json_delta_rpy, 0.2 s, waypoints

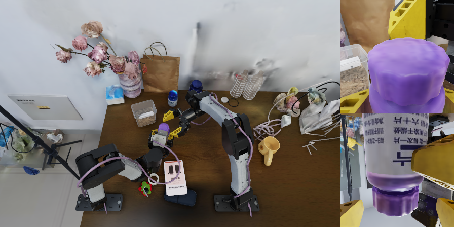R 300 3 186, -43 87 -24, -90 -44 -3, 73. L 290 26 140, 97 -24 -9, -24 -97 1, 58. Camera -141 16 977, 54 -2 -84, 0 -100 3

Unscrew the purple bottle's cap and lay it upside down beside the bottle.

{"right": {"position": {"x": -12.1, "y": 16.1, "z": 8.8}, "rotation": {"roll": 0.4, "pitch": -0.4, "yaw": -0.4}, "grip": 0.76}, "left": {"position": {"x": 0.1, "y": 0.0, "z": 0.4}, "rotation": {"roll": -0.2, "pitch": -0.1, "yaw": 0.0}, "grip": 0.18}}
